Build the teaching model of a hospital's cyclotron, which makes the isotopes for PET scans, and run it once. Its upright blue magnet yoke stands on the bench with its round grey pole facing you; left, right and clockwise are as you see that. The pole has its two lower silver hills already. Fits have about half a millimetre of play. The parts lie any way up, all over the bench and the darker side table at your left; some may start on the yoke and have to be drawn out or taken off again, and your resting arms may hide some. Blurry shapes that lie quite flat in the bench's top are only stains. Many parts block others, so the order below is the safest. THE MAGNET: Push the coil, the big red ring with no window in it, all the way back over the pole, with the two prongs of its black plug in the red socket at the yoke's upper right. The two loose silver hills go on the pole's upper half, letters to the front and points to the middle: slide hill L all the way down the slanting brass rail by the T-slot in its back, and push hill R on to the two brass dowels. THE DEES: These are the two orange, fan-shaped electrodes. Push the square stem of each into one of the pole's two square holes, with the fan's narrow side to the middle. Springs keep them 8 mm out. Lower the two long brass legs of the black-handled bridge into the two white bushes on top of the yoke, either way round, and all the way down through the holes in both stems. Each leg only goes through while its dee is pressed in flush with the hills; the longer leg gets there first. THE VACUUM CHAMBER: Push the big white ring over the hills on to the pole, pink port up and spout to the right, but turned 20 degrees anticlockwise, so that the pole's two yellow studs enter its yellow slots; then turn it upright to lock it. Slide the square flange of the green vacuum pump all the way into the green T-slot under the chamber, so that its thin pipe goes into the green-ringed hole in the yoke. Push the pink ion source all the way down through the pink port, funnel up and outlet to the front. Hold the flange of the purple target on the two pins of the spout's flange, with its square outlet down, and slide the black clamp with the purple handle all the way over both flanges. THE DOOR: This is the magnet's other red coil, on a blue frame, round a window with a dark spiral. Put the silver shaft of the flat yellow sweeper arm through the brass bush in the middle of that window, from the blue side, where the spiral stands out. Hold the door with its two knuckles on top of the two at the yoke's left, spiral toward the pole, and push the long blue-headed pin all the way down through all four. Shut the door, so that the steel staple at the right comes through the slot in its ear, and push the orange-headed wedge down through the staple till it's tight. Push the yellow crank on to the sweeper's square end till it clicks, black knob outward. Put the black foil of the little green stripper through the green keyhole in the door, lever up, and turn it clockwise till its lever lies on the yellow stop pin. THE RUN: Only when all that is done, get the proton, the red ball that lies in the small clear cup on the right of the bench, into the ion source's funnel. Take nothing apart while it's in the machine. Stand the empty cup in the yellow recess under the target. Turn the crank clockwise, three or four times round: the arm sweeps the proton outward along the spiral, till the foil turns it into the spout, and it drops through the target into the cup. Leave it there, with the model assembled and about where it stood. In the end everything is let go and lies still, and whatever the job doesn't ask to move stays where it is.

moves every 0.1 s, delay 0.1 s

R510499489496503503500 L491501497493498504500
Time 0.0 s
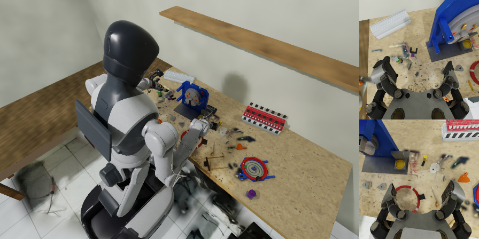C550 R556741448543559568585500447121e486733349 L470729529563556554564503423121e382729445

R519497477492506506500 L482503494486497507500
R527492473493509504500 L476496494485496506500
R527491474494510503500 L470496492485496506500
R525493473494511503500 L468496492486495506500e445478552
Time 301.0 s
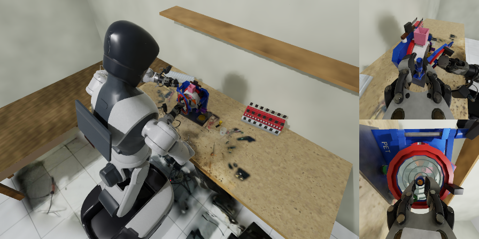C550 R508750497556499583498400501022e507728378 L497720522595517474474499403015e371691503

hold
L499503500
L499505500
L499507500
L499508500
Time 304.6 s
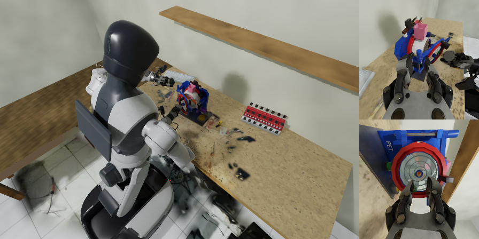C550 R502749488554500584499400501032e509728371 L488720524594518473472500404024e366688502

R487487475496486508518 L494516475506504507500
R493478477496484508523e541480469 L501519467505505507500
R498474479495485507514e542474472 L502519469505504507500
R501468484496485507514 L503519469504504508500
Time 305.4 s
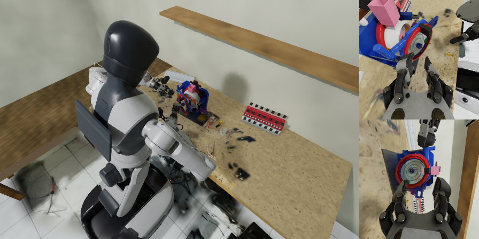C550 R496732473512521597518403518075e533711349 L487733503585542468462506408024e362685501

R509464490497487506508 L498517469505504510500
R511465491497487506516 L497515468504504509500
R511464492497487505513e518458482 L497515468504504509500
R511464493497487505510e515460484 L496515468504504509500
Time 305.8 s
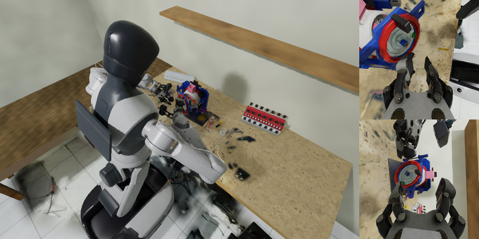C550 R497719468489527596525408529093e542697340 L486740491576556467457507410024e363686502

R512463494497486505500 L496514468503503508500
R513464495497486505500 L496515468503503508500
R515466496497487506500 L496515467503504508500
R514469496497487506500 L498514467503504508500
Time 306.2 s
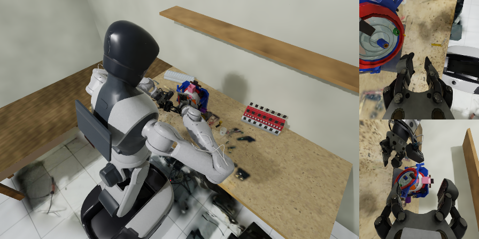C550 R499705464464530588527413541099e546684335 L484746479567566467452506412024e366689502

R513471497497487506500 L499515468503503508500
R511476499496487507500 L499515468503503507500
R509481501496486507500 L499515468503503506500
R506489502498492504500 L501516469503503507500
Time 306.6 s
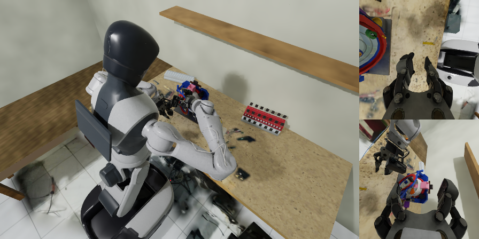C550 R503695462443531576526419552100e548680336 L484752466558575468448504414024e372694501

R504495504 L501517469502503507500
L502510481501502504500
L501510485501502504500
L502512485502501505500
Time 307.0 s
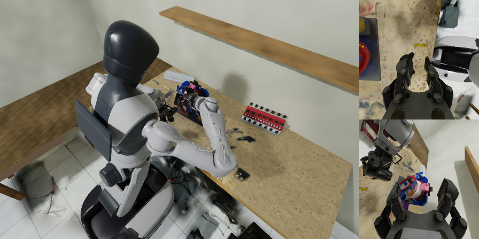C550 R504693462439530573525420554100e549680339 L485757456551580468445502416024e379699500

L502512482502502504500e515514492
L502507490502501502500e508510494
L501507493501501503500
L502509494501501504500
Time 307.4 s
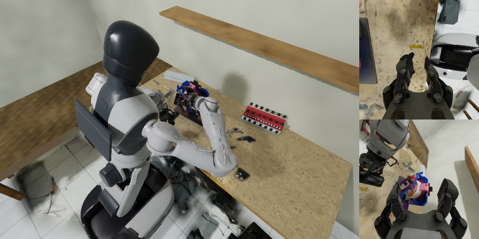C550 R504693463439530573525420554100e549680339 L486761451546584470444501417024e384703498

L502508493501501503500
L501507494501501502500
L501506496501501502500
L502506496502501503500
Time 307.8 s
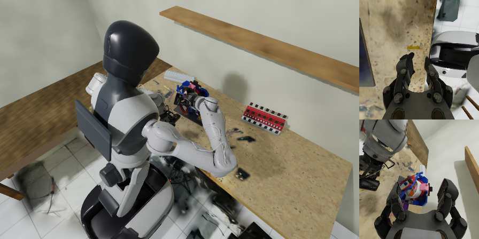C550 R504693463439530573525420554100e549680339 L486764448542586470442500418024e388705497

L502506496502501503500
L502505495
L500504498
L499502500
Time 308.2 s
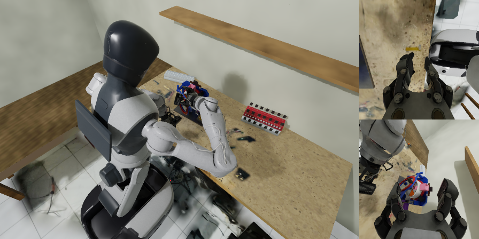C550 R504693463439530573525420554100e549680339 L487765447539587471441499419024e392706496

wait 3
L503506497504500505500
L507510493507500509500
L513509489507501508500
L512510490507501508500
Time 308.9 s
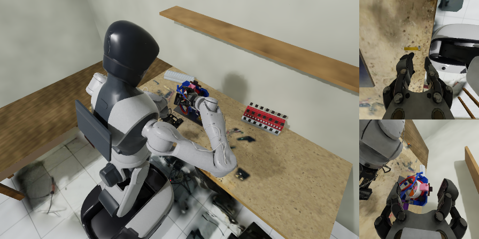C550 R504693463439530573525420554100e549680339 L489769445532592477442500419024e398708494

L508505494505501505500
L506505496503501503500
L505509498503500503500e516495500
L505509496502500503500e517494501
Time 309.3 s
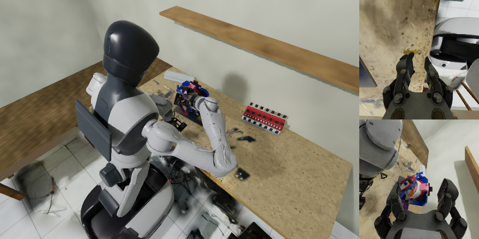C550 R504693463439530573525420554100e549680339 L492772442524595483441500419024e408709491

L504506498
L503506499
L502507499
L502507498
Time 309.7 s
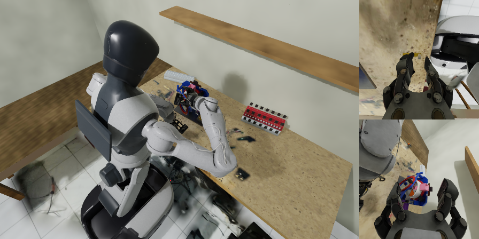C550 R504693463439530573525420554100e549680339 L493775442522596484441501419024e412708491

L501507497e505497502
L501504498500501500475e504496503
L501501501501501500475
L501499500500500499487
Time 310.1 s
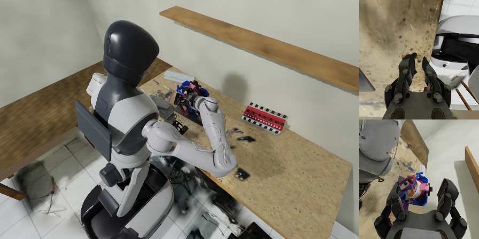C550 R504693463439530573525420554100e549680339 L494777441522596484441500419010e413707491

L500499500500500499494
L500500500500500500494
L500500499500500500494
hold
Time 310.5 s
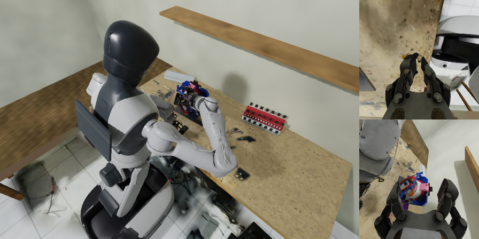C550 R504693463439530573525420554100e549680339 L494777441523596484441501419007e413707491

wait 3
L500485500
L500471500
L503465502501503497494
L503468503502506495494
L501476505504511491494e496481518
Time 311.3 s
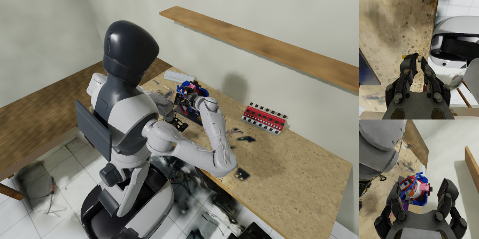C550 R504693463439530573525420554100e549680339 L493767441524596485439503421007e412704494

L500481507505514488494e491480520
L497485512506515489494
L497487512505515489494
R499514497497500502485 L497488514505514488494
